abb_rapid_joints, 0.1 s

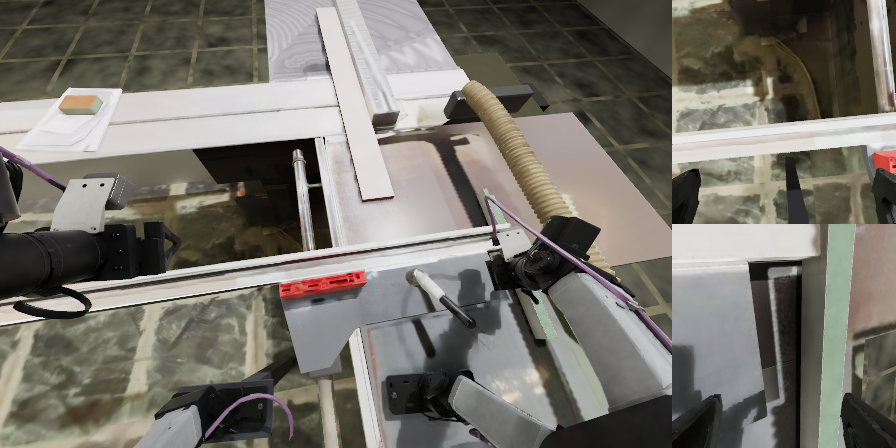R joints -36 84 50 -31 14 -44, 239 -458 95, 18 -44 -88, 2 -89 45, 61. L joints 13 74 89 -79 6 11, 271 274 295, 45 0 -89, 1 -100 1, 90. Camera 133 -5 637, 42 -5 -90, -6 -100 3
T_ROB_R: MoveAbsJ [-36.5,83.6,49.9,-31.4,14.0,-43.6], vmax, fine, tool0;
T_ROB_R: g_MoveTo 61.1;
T_ROB_L: MoveAbsJ [13.0,73.8,89.2,-79.2,6.4,11.1], vmax, fine, tool0;
T_ROB_L: g_MoveTo 89.6;

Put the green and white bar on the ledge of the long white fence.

T_ROB_R: MoveAbsJ [-35.4,84.7,47.7,-24.5,19.6,-45.2], vmax, fine, tool0;
T_ROB_R: g_MoveTo 60.0;
